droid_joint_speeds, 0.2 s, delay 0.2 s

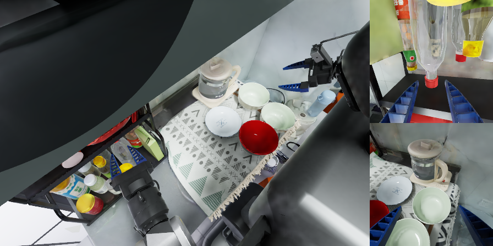R joints 46 -37 -48 -125 74 -58 34, 250 -409 218, 77 32 -55, 39 -92 1, 102. L joints 21 25 -1 -128 -150 -9 99, 423 251 224, 98 -17 -7, 17 98 0, 48. Camera 130 255 771, 37 -35 -86, -68 -73 0

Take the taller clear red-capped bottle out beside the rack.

[0.00, 0.00, 0.00, 0.00, 0.00, 0.00, 0.00, 0.00, -0.10, -0.04, 0.01, 0.04, -0.02, -0.06, 0.00, 0.53]
